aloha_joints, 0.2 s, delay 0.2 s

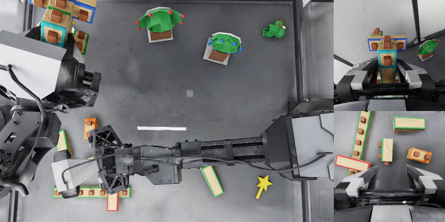R joints 7 39 -26 1 50 -11, -77 156 90, -10 44 -89, 96 29 4, 56. L joints -10 -8 9 63 100 -70, 139 161 361, 90 4 -44, -15 -91 -38, 31. Camera -7 -11 712, 9 -1 -100, 2 -100 1
[-0.175, -0.148, 0.158, 1.107, 1.747, -1.228, 0.55, 0.114, 0.681, -0.448, 0.026, 0.867, -0.201, 0.99]

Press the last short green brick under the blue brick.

[-0.175, -0.148, 0.158, 1.107, 1.747, -1.227, 0.00, 0.143, 0.769, -0.539, 0.020, 0.823, -0.105, 1.00]
